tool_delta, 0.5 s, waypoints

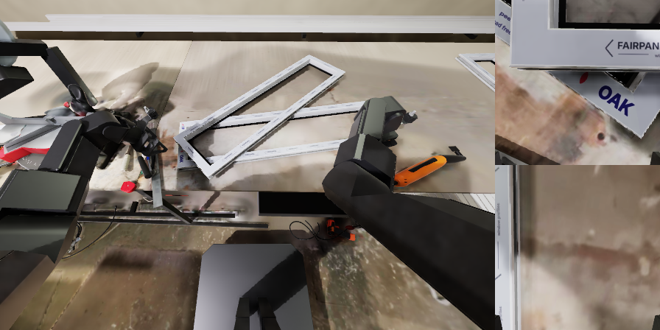R 463 499 384, 33 94 5, 17 0 -99, 79. L -332 492 376, 33 89 32, 69 0 -72, 79. Base. Camera 626, 0 87 50, 100 0 0

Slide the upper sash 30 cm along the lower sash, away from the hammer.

R500500500500500500502 L500500500500500500501 B524491499
